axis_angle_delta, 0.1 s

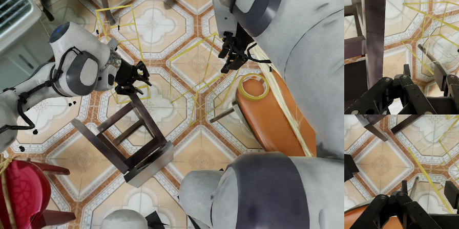R 329 -359 488, 2 30 -96, 87 -48 -13, 56. L 458 -134 343, -23 -44 -87, 13 -90 42, 39. Camera 66 -17 1058, 32 -19 -93, -52 -86 0

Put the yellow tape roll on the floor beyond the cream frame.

right position: -1.4 -1.7 0.7; rotation: -0.20 -0.04 0.98 10.5; gripper: 5.6
left position: 0.1 2.7 2.6; rotation: 0.23 0.12 -0.97 0.7; gripper: 3.9
